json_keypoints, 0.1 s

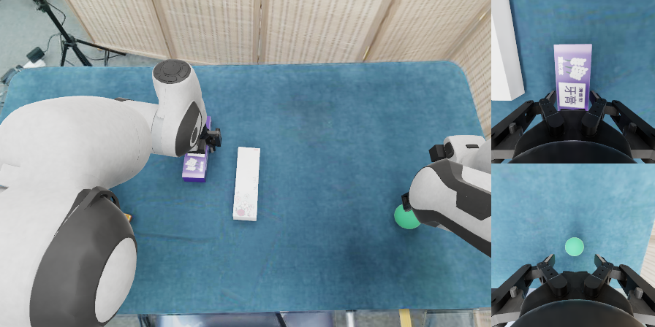R 436 -383 126, 0 0 -100, 7 -100 0, 85. L 603 163 21, -1 -1 -100, 0 100 -1, 72. Camera 220 5 843, 38 3 -92, 5 -100 -1
{"right": {"points": [436.0, -382.7, 246.4, 432.3, -330.5, 126.4, 439.2, -435.3, 126.5]}, "left": {"points": [603.4, 163.3, 140.6, 602.7, 208.4, 20.3, 602.8, 116.8, 20.8]}}

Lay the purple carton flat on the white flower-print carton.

{"right": {"points": [436.1, -382.6, 246.5, 432.4, -330.7, 126.3, 439.2, -435.1, 126.6]}, "left": {"points": [603.4, 163.1, 143.2, 602.8, 187.9, 23.0, 602.8, 137.3, 23.3]}}
